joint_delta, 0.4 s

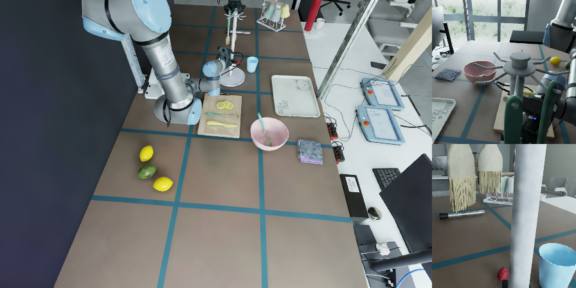R joints 17 -44 66 -1 81 14, 412 151 128, 40 84 -36, 90 -43 0, 19. L joints -53 -112 -129 39 -227 159, 412 219 353, 10 -87 -49, -99 -12 0, 14. Camera 405 -1138 1005, -4 57 -82, 100 8 1

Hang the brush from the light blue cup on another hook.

R500500500500500500481 L506492504507495503487
